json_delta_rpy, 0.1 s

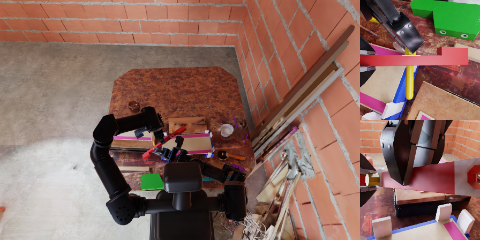R 349 150 162, 41 76 -50, -11 -51 -86, 17. L 404 106 195, -23 -19 -95, 92 29 -28, 16. Camera -90 4 1328, 49 -1 -87, -4 -100 -1

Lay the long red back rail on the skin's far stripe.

{"right": {"position": {"x": -0.3, "y": 0.4, "z": -0.2}, "grip": 0.00}, "left": {"grip": 0.00}}
